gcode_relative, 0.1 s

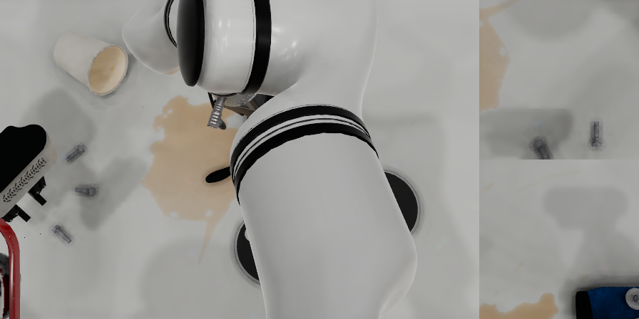R 440 -99 46, 23 -7 -97, -31 -95 0, 3. L 330 185 51, 0 -1 -100, -77 64 0, 20. Camera -16 -213 871, 43 15 -89, 3 -99 -15

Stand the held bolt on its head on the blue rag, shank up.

T1 G91 G1 X0.0 Y0.0 Z0.0 A0.0 B0.3 C0.1 S16.2
T2 G91 G1 X0.0 Y0.0 Z0.0 A-0.1 B-0.1 C0.2 S19.9
